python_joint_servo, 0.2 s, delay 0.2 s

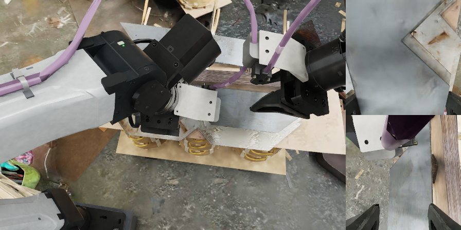R joints 9 84 72 -72 -37 -80, 248 -90 197, -1 61 -79, 100 1 0, 45. L joints -41 82 57 -49 -15 52, 254 68 122, 38 1 -93, -93 2 -38, 75. Camera 50 -5 559, 37 13 -92, 15 -99 -8
right.servo_j([0.149, 1.471, 1.255, -1.254, -0.651, -1.394])
right.gripper.move(0.045)
left.servo_j([-0.713, 1.430, 1.002, -0.853, -0.262, 0.907])
left.gripper.move(0.075)

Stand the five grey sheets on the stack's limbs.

left.servo_j([-0.713, 1.430, 1.011, -0.853, -0.262, 0.907])
left.gripper.move(0.034)
